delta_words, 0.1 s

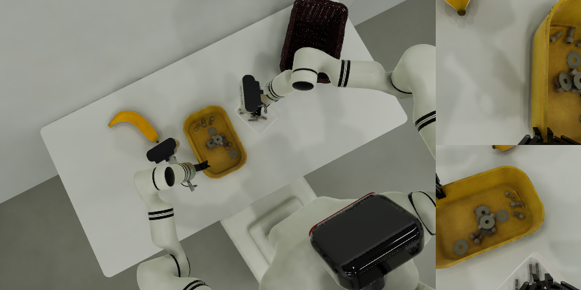R 103 914 227, -30 95 -2, -9 -1 100, 12. L -54 957 18, 28 96 9, 85 -29 44, 9. Camera 1007, 0 99 10, 100 0 0

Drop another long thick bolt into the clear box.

R right 13 down 40 away 10 tipnear 1 cw 2 tipright 1 close 12 L right 0 tipaway 0 close 4
